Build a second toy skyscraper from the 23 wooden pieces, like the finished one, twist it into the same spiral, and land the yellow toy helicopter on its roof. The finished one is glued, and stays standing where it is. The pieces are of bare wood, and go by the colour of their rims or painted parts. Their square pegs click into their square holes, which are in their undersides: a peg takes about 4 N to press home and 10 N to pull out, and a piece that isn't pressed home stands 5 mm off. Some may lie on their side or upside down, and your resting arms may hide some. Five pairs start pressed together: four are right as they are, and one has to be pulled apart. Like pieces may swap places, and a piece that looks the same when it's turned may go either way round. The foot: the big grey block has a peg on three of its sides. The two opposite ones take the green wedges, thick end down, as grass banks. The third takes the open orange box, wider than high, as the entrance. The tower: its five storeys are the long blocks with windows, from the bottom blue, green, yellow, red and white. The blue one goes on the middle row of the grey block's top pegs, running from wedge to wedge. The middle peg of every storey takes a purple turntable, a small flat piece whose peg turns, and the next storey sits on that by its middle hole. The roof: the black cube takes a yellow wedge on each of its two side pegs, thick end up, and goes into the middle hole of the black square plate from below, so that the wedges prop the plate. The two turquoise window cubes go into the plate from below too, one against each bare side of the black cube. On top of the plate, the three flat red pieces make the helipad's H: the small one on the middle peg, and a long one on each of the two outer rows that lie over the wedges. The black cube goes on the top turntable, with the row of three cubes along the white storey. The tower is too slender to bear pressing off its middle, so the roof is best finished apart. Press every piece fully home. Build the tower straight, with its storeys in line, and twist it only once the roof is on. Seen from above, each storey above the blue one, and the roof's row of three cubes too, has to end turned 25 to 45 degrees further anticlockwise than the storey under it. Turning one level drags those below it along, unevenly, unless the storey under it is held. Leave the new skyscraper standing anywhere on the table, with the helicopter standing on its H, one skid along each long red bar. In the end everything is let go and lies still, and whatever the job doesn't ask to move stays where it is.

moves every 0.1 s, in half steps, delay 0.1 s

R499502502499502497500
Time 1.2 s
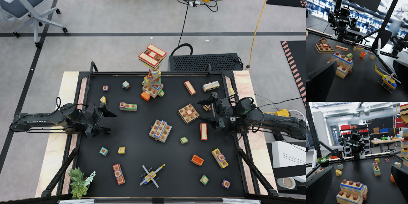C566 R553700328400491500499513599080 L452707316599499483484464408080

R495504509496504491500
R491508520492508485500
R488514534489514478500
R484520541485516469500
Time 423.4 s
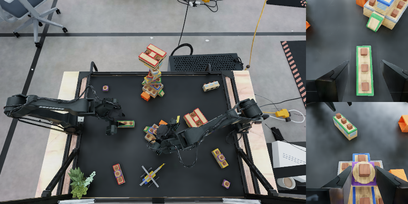C566 R501732311436562545558502581031 L460734328564577500502499400045

R504522500
R504526500
R506526501501498494490
R508522502502500492490
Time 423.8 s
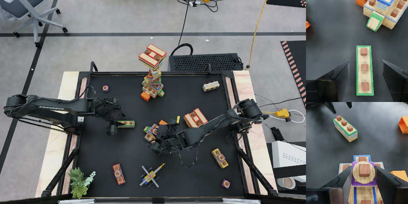C566 R500732311435561545559503581031 L460734328564577500502498400045

R507520499501500494490
R506520501501498494490
R507520499
R507516499499498493490
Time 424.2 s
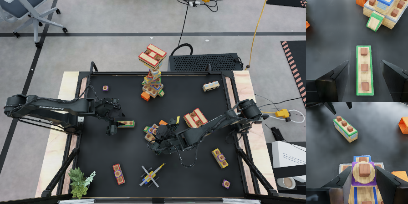C566 R500732311435560546559502581031 L460734328564577500502498400045

R507512499499500493490
R508510498501498494490
R507510499
R506512501
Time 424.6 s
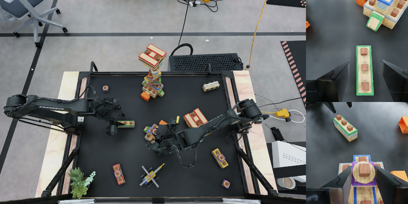C566 R501732311435561545559502581031 L460734328564577500502498400045

R506510501
R505512498
R505514498
R504512500
R505512498
R505514498
R504512500
R504512500
R505512498
R505510498
R504512500
R504510500
R506512501
R504512500
R504512500
R505514498
R505512498
R504512500
R504512500
R504514500
R505514498
R504510500
R505512503
R504512500
R504512500
R506514501
R504512500
R505514498
R504510502
R505512498
R505510498
R504512500
R504512500
R505512498
R505512498
R504510500
R504512500
R507504499
R508494498499498493490
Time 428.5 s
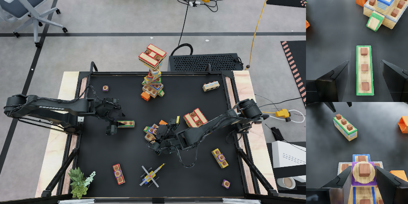C566 R501732311437563545558500581031 L460734328564577500502498400045

R508490498499498493490
R504486502
R502490501
R499494497
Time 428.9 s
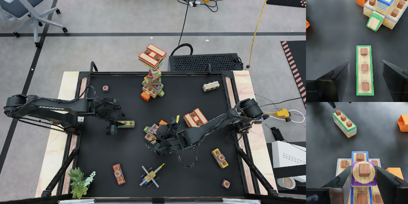C566 R503731311438565544557499582031 L460734328564577500502498400045

hold
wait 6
R498502499502500505490
R496504500503500511490
R498506499502500508490
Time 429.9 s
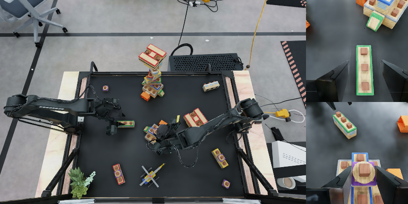C566 R502731311436563545557500582031 L460734328564577500502498400045

R498504499
R502508501
R500508500
R500510500
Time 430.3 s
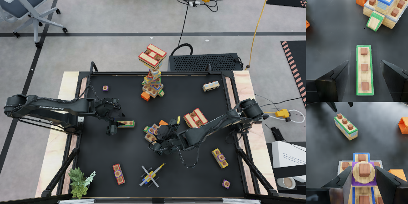C566 R502732311435561545557500582031 L460734328564577500502498400045

R499510497
R499510502
R501510503
R499510502
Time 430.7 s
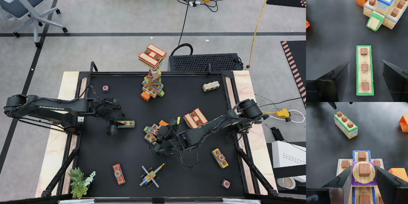C566 R502734311435561545557501582031 L460734328564577500502498400045

R500512500
R500514500
R502514501
R502512501
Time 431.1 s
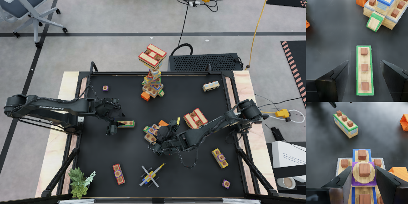C566 R502735311434560545557501582031 L460734328564577500502498400045

R502510501
R500508500
R502506501
R503508504
R502502501
R502500501
R502496501
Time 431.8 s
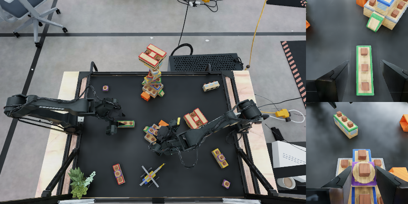C566 R502735311434560545557501582031 L460734328564577500502498400045

R500494500
hold
hold
hold
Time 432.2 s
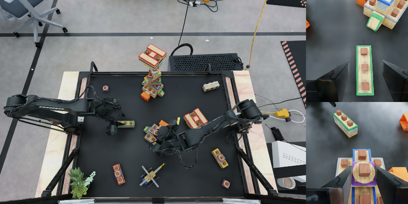C566 R502735310435561545557500582031 L460734328564577500502498400045

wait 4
R500498500498500499516
R499498502500500500516
R502500501501500498514
hold
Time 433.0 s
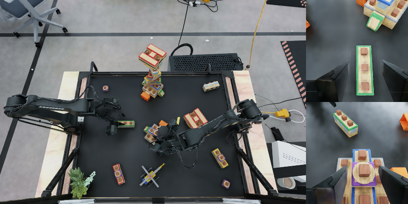C566 R502735310435562545557501582045 L460734328564577500502498400045

hold
hold
R500504500
R505490498
R510480494
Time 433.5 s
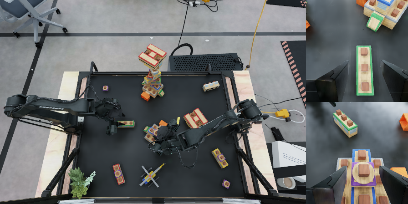C566 R502734311436562545557500582045 L460734328564577500502498400045

R520454488
R527434480
R518454487
R506484497
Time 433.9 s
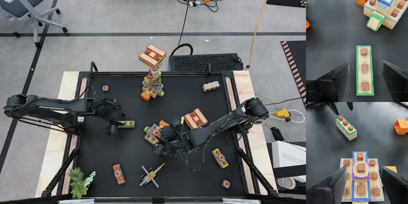C566 R506724307435562545557500582045 L460734328564577500502498400045

hold
hold
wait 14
L499502511500494500500
L496506541498474504500
